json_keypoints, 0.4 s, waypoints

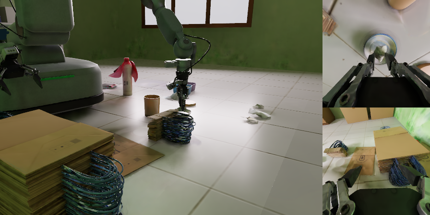R 294 -201 227, 79 14 -59, 15 -99 -3, 101. L 388 470 46, 1 -1 -100, -87 50 -1, 27. Camera 1167 -427 413, -69 66 -29, 69 72 0
{"right": {"points": [198.5, -217.5, 297.8, 284.8, -141.1, 228.5, 302.7, -261.1, 224.8]}, "left": {"points": [387.1, 471.1, 166.2, 367.6, 482.4, 46.0, 408.7, 458.6, 46.5]}}

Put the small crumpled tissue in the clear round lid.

{"left": {"points": [384.6, 471.0, 155.2, 372.1, 478.0, 35.2, 398.2, 462.9, 35.3]}}
